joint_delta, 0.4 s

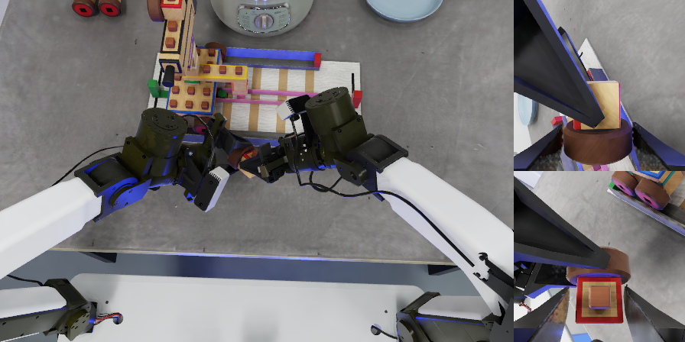R joints 33 83 56 -19 -37 19, 257 -7 151, 9 80 -59, 55 -53 -64, 42. L joints -40 78 48 -9 17 89, 270 16 148, 37 -71 -61, -51 39 -77, 51. Camera -2 -28 795, 35 2 -94, 3 -100 -1

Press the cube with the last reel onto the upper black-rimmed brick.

R493492501485495493502 L500500500500499499458
